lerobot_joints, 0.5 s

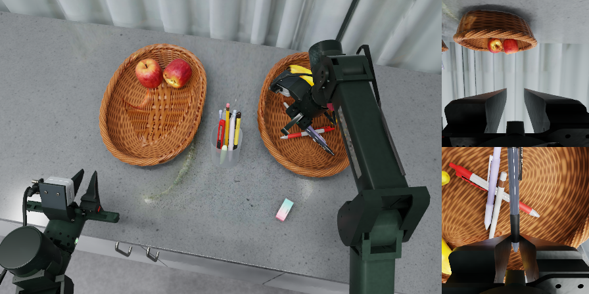R joints 11 145 140 -73 -9 -39, 520 -119 77, 17 18 -97, -78 62 -2, 9. L joints 20 38 8 18 20 5, 284 292 159, 98 0 -19, 0 100 -1, 25. Camera 93 10 775, 42 5 -90, 14 -99 1
{"right_j1.pos": 10.5, "right_j2.pos": 144.8, "right_j3.pos": 140.1, "right_j4.pos": -72.8, "right_j5.pos": -8.7, "right_j6.pos": -39.1, "right_grip.pos": 10, "left_j1.pos": 20.0, "left_j2.pos": 37.9, "left_j3.pos": 7.8, "left_j4.pos": 18.2, "left_j5.pos": 19.5, "left_j6.pos": 5.0, "left_grip.pos": 29}

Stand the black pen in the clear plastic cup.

{"right_j1.pos": 9.6, "right_j2.pos": 135.9, "right_j3.pos": 131.2, "right_j4.pos": -65.8, "right_j5.pos": -11.8, "right_j6.pos": -35.8, "right_grip.pos": 0, "left_j1.pos": 20.0, "left_j2.pos": 37.9, "left_j3.pos": 7.8, "left_j4.pos": 18.2, "left_j5.pos": 19.5, "left_j6.pos": 5.0, "left_grip.pos": 30}
